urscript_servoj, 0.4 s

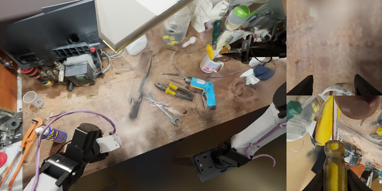R joints -45 113 95 -64 -57 65, 382 -491 216, 64 54 -54, -77 43 -48, 26. L joints -41 78 38 -25 -1 52, 226 121 84, 34 -27 -90, -93 0 -36, 48. Camera 97 -9 700, 39 -14 -91, -34 -94 0
servoj([-0.7789, 1.9713, 1.6610, -1.1209, -0.9877, 1.1271]) # right
rq_move(181) # right
servoj([-0.7085, 1.3533, 0.6596, -0.4322, -0.0237, 0.9096]) # left
rq_move(118) # left

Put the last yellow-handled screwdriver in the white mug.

servoj([-0.7938, 1.9068, 1.4352, -0.8739, -0.9927, 1.0936]) # right
rq_move(255) # right
